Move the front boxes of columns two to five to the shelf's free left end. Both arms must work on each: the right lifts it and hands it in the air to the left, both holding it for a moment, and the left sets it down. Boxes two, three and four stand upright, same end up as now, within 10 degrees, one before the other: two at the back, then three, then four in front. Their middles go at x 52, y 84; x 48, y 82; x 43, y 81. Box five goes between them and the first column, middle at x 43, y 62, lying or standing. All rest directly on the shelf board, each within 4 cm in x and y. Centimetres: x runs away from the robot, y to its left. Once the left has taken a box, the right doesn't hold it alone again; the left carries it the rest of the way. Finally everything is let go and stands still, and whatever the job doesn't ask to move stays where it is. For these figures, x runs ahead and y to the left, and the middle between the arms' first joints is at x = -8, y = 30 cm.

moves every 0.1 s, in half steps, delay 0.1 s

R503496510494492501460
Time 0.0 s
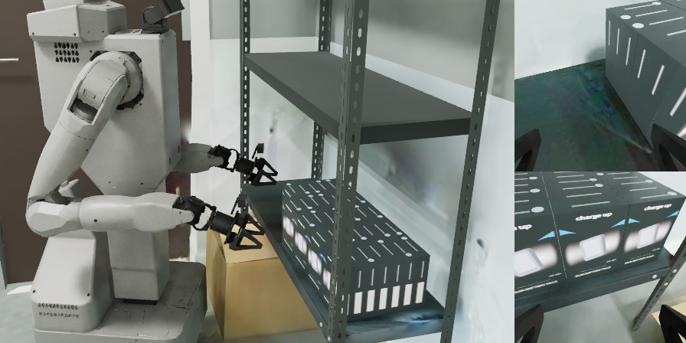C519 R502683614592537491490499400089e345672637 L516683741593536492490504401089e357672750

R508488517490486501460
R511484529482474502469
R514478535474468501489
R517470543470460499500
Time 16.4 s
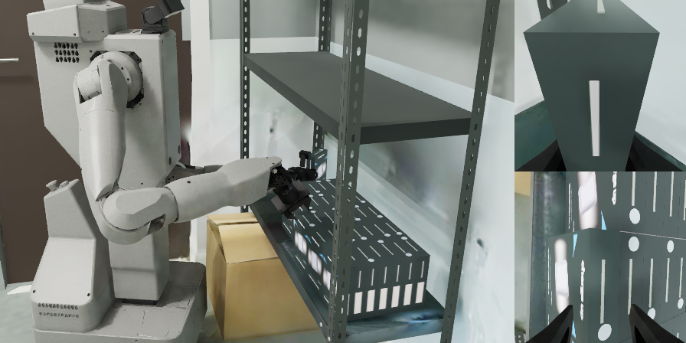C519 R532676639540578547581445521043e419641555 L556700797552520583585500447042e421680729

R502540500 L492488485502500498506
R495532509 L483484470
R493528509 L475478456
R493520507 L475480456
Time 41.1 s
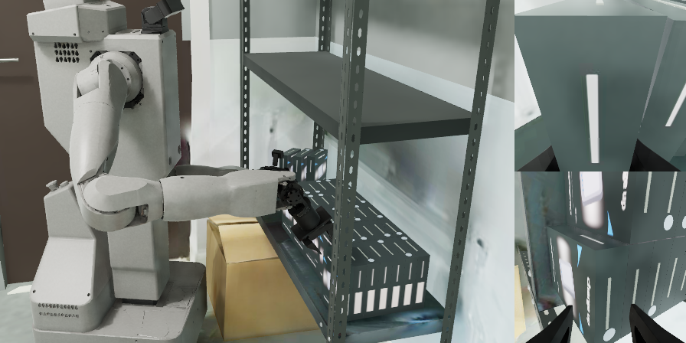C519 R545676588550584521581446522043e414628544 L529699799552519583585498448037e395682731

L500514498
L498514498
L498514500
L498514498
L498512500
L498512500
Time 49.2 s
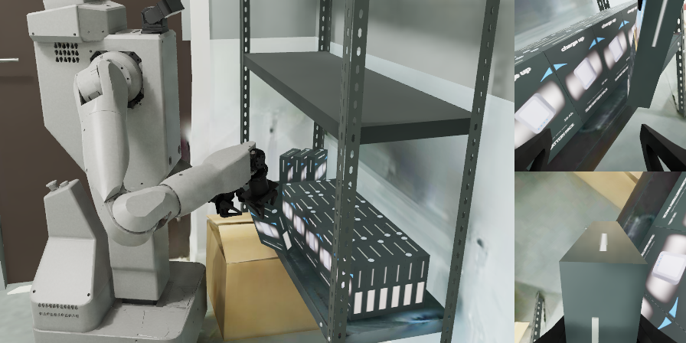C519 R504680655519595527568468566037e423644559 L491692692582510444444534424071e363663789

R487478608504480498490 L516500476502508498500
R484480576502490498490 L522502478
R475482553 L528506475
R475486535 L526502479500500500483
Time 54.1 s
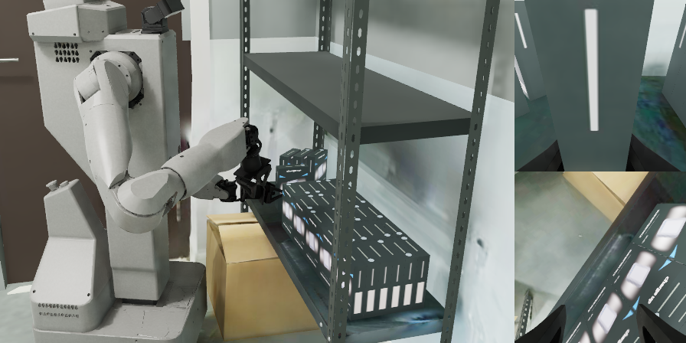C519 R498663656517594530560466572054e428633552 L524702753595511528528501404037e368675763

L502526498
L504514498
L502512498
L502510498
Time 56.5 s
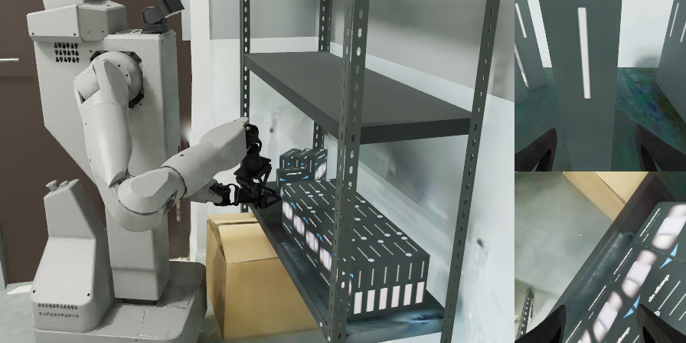C519 R499662655517594530560466572054e428632552 L517704749596511527527502404063e363672762

L439486490
L455488495
L478488502
L495486507
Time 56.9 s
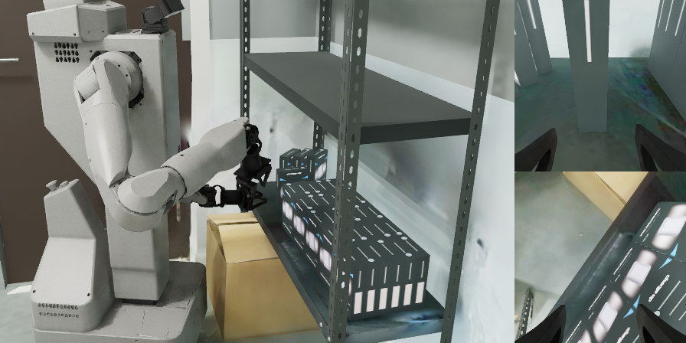C519 R499662655517594530560466572054e428632552 L505704746596513526526502404063e353668762

L501486508
L501486506
L503486508
L503490506
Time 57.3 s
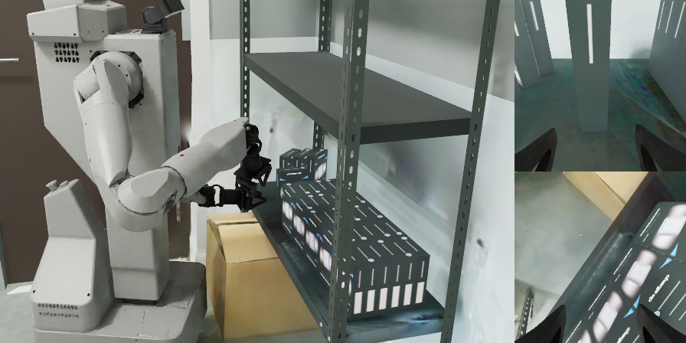C519 R499662655517594530560466572054e428632552 L505703746596512527527502404063e352668762

L500496504
hold
hold
hold
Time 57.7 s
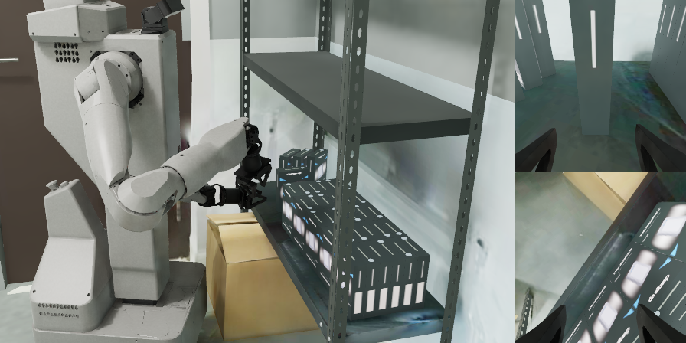C519 R499662655517594530560466572054e428632552 L505703746596511527527501404063e352668762

hold
hold
hold
hold
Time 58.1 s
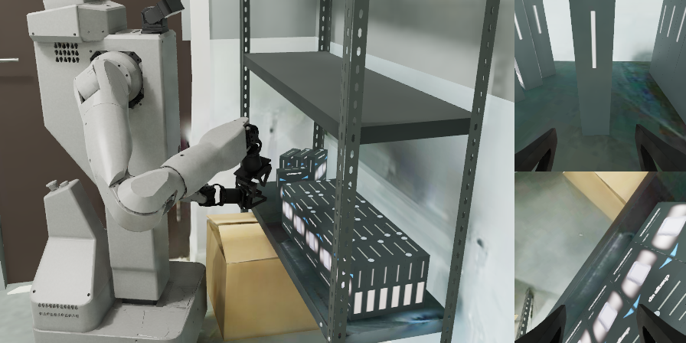C519 R499662655517594530560466572054e428632552 L505703746595511527527501404063e352668762

hold
hold
hold
hold
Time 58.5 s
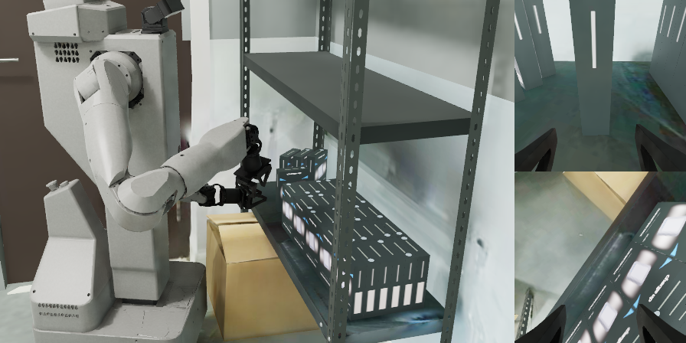C519 R499662655517594530560466572054e428632552 L505703746595511527528501404063e352668762

hold
hold
hold
hold
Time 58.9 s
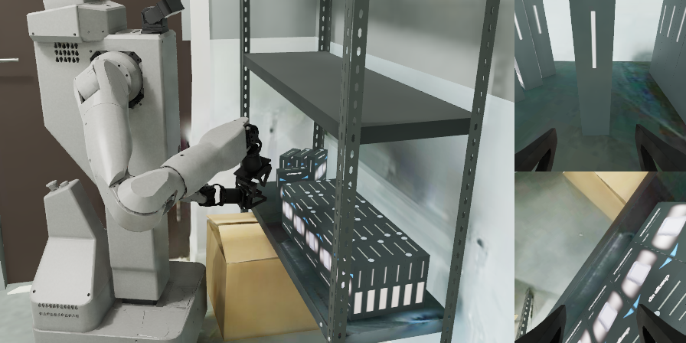C519 R499662655517594530560466572054e428632552 L505703746595511527528501404063e352668762

done
